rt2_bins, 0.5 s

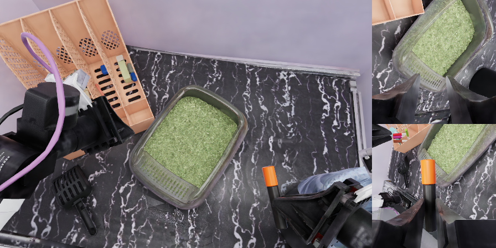R 265 -163 346, 56 63 -53, 27 -75 -60, 18. L 365 173 253, 58 -24 -78, 29 -83 48, 38. Camera 229 2 775, 33 5 -94, 15 -99 0

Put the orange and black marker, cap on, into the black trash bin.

0 129 66 140 50 88 142 255 193 180 103 197 133 164 177
